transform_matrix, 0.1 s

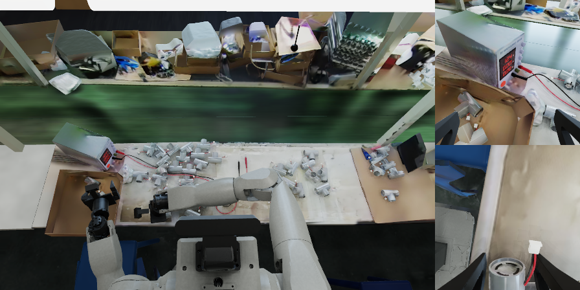R 348 277 23, -5 30 -95, 98 18 0, 44. L 433 480 213, 90 26 -36, 28 -96 2, 89. Camera 29 20 1322, 48 -3 -88, -2 -100 2
right matrix: -0.172 0.984 -0.054 0.348 0.936 0.180 0.302 0.277 0.307 0.002 -0.952 0.023; gripper: 0.044
left matrix: 0.341 0.284 0.896 0.433 0.119 -0.959 0.258 0.480 0.933 0.019 -0.360 0.213; gripper: 0.089

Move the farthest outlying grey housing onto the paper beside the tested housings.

right matrix: -0.168 0.984 -0.057 0.349 0.935 0.177 0.306 0.277 0.312 -0.002 -0.950 0.030; gripper: 0.045
left matrix: 0.346 0.280 0.895 0.431 0.118 -0.960 0.254 0.480 0.931 0.018 -0.365 0.211
